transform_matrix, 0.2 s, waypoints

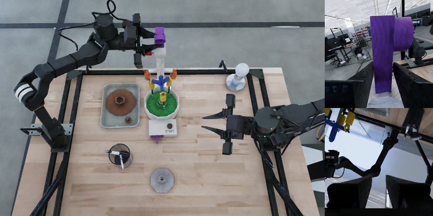R -20 -130 314, 19 95 -27, -94 9 -34, 23. L 277 23 365, 5 -100 0, -95 -5 -31, 30. Camera -294 4 1020, 42 1 -91, 0 -100 -1
right matrix: 0.296 -0.936 0.190 -0.020 -0.313 0.092 0.945 -0.130 -0.902 -0.339 -0.265 0.314; gripper: 0.023
left matrix: -0.312 -0.949 0.048 0.277 -0.013 -0.046 -0.999 0.023 0.950 -0.312 0.002 0.365; gripper: 0.030

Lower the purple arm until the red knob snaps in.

right matrix: 0.297 -0.936 0.190 -0.020 -0.313 0.092 0.945 -0.130 -0.902 -0.340 -0.266 0.314; gripper: 0.024
left matrix: -0.467 -0.883 0.049 0.264 -0.024 -0.043 -0.999 0.022 0.884 -0.468 -0.001 0.361; gripper: 0.028
